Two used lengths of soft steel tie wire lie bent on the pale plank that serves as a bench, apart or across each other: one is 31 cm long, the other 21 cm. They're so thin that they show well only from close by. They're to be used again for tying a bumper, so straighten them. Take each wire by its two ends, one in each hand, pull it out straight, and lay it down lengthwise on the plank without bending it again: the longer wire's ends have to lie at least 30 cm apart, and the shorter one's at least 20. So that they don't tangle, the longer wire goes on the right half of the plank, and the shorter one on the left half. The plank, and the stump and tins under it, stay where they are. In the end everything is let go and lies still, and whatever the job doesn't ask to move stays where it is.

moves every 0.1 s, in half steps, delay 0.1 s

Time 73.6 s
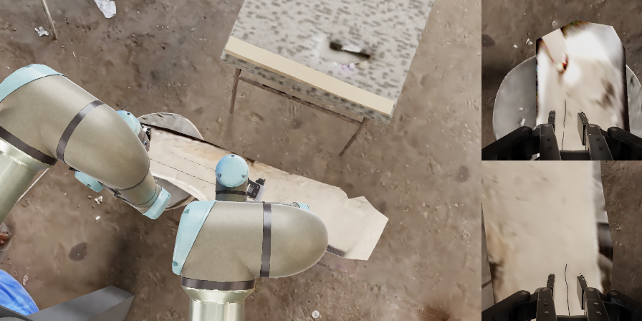C581 R495878290499600496458496409029 L431879315498600497532504595030

R499508498 L498510496
R498508496 L498510496
R498510496 L498508496
R498508496 L498508496
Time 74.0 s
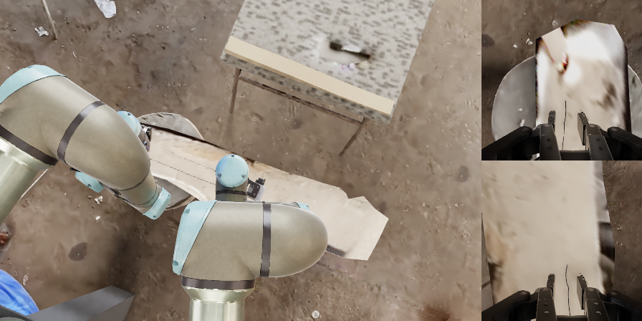C581 R495879291499600497458496409029 L431880315498600496532504595030

R498508496 L499508498
R499508498 L499510498
R498508496 L499508498
R499508498498502501500 L498508496
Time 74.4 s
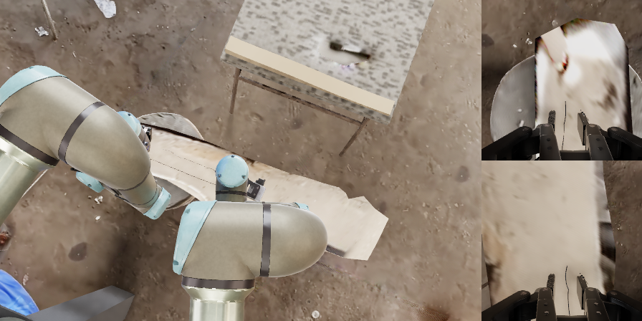C581 R495881291499600497458496409029 L431881315498600496532504595030

R498506496 L498508496
R498506496 L498506496
R498504496 L498504496
R498504496
